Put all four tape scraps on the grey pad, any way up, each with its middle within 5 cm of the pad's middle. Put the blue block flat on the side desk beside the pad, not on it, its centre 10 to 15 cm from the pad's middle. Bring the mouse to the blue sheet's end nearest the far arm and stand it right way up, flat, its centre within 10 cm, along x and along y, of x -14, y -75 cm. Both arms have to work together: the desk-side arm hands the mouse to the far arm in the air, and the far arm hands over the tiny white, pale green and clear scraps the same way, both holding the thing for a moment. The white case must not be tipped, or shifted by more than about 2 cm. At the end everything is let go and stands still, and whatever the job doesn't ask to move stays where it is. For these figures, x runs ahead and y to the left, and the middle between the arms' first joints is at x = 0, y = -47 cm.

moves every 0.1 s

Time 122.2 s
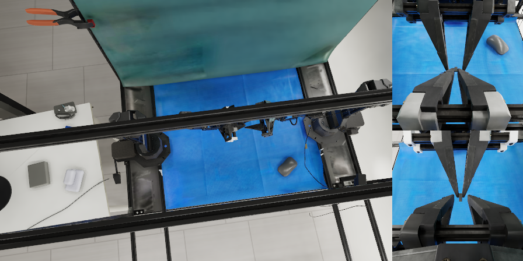C575 R557783336416553487485500599017 L556786335585552512514499401004

hold
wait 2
R515490502 L485489498
R530481504 L469477496
R543477506 L447484506500496503500
R547479505 L433500517500492507500
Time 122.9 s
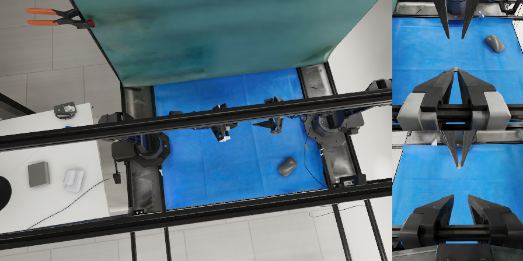C575 R567775338416552488486500599017 L544779335585552513516499401004

R539486504 L430514537498486511500
R530493502 L432520551497481514500
R517502500 L434524556495477516500
R508506498 L435524555494475516500
R503509498 L434525552492473516500
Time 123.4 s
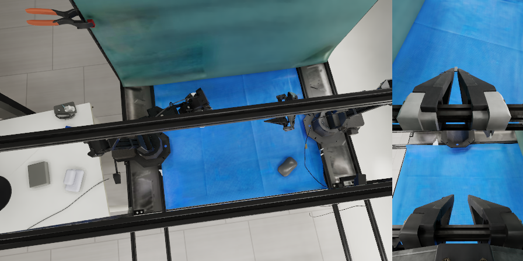C575 R576769340415552488486500599017 L515784355567566533545499411004

R502510498 L432525550491472516500
R502510498 L429526547490471516500
R502509498 L427527544488470514500
R501507498 L425526539488468512500
R500505499 L423525536487467510500
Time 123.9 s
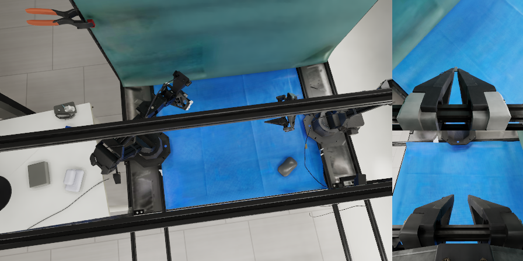C575 R576771339416553488485500599017 L484791375535581546580499441004

R500504500 L423524531488467508500
R500503500 L422523529489466506500
L420520523491466504500
L418518518492466502500
L416516509493466501500
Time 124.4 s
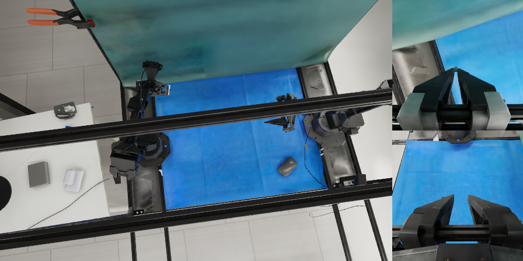C575 R576772339416554487485500599017 L450797387507588548599499489004

L416516502493466500500
L417515493494466500500
L418514486494466499500
L420516477495466499500
L422516472496467499500
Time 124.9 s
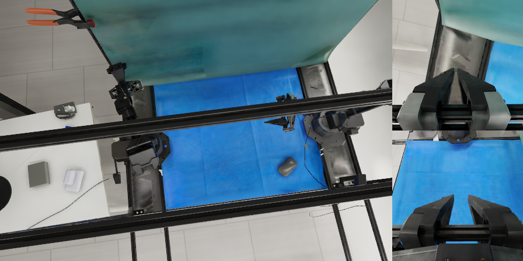C575 R576772339416554487485500599017 L413801382484590540591498541004

L423520476498469500500
L422525481500470501500
L422525494502474503500
L421524504504477505500
L420521511505481507500
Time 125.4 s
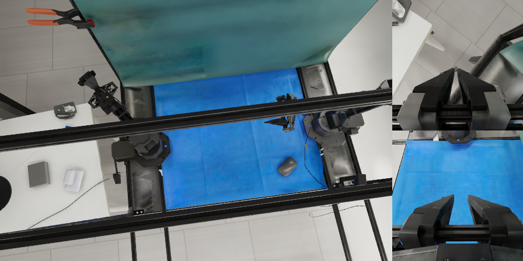C575 R576772339416554487485500599017 L379810379465588533567499574004

L419520512505482508500
L418521509505484507500
L418521507504485507500
L418523500503486506500
L419525496503487506500
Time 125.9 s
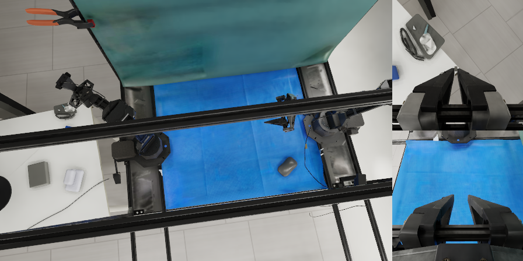C575 R576772339417554487485500599017 L344820383449581528547499588004

L422529486502489505500
L425532479501490503500
L433536475500494502500
L441541474499499501500
L461541481
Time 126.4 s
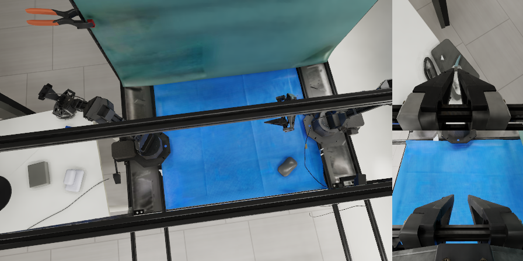C575 R576772339417554487485500599017 L316837375444580524540500592004

L477538487
L490527495
L495519498
L497507499
L497501499
